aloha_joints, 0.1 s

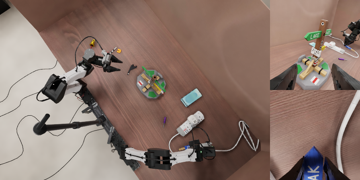R joints -33 126 96 -45 -3 -12, 407 -505 41, 23 -10 -97, -38 -93 0, 25. L joints 18 64 17 44 68 -6, 293 183 227, 65 -76 -2, -74 -65 16, 49. Camera 181 -132 1406, 8 12 -99, 81 -58 0
[0.312, 1.123, 0.301, 0.767, 1.189, -0.109, 0.51, -0.571, 2.196, 1.672, -0.789, -0.055, -0.207, 0.26]

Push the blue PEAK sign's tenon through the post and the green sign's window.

[0.312, 1.123, 0.301, 0.767, 1.189, -0.109, 0.52, -0.531, 2.145, 1.746, -0.789, -0.126, -0.130, 0.14]
